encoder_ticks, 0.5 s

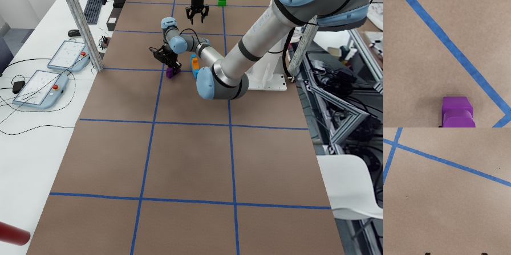R joints 39 -70 120 -102 116 132, 397 -263 173, 0 1 -100, -95 -31 0, 63. L joints -35 -147 -65 -99 -114 -114, 533 31 29, 0 1 -100, 74 -67 0, 32. Camera 384 1103 993, 2 -57 -82, -100 -4 1
2491,1249,3414,891,3362,3555,63,1653,380,1310,920,757,747,32

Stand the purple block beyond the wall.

2491,1249,3414,891,3362,3555,62,1654,379,1318,912,758,745,6
